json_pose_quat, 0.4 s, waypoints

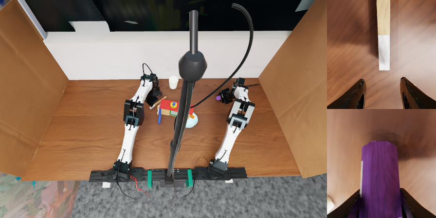R 522 -393 54, 45 32 -83, -78 -31 -54, 34. L 470 116 58, -1 3 -100, -75 -66 -2, 32. Camera -184 42 995, 55 -2 -84, -2 -100 1
{"right": {"position": [0.522, -0.393, 0.054], "rotation": [0.270, -0.803, 0.521, -0.105], "gripper": 0.034}, "left": {"position": [0.470, 0.116, 0.058], "rotation": [0.013, -0.911, 0.413, 0.010], "gripper": 0.032}}

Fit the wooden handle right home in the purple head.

{"right": {"position": [0.495, -0.367, 0.092], "rotation": [0.344, -0.643, 0.684, 0.034], "gripper": 0.020}, "left": {"rotation": [0.013, -0.911, 0.413, 0.008], "gripper": 0.033}}
